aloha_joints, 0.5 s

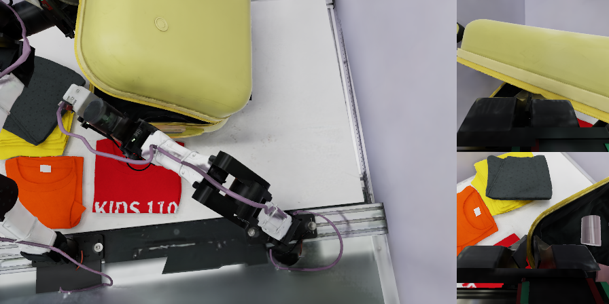R joints 53 119 87 2 1 -1, 347 161 117, 53 69 -49, 80 -60 2, 11. L joints -10 118 106 21 63 -13, 508 62 348, 30 -95 6, -95 -29 8, 0. Camera 66 -159 885, 20 -2 -98, -10 -100 0
[-0.176, 2.052, 1.843, 0.358, 1.097, -0.222, 0.00, 0.928, 2.081, 1.519, 0.039, 0.019, -0.012, 0.13]

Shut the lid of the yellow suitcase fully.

[-0.184, 2.017, 1.839, 0.377, 1.093, -0.208, 0.00, 0.928, 2.053, 1.492, -0.040, -0.015, -0.014, 0.40]
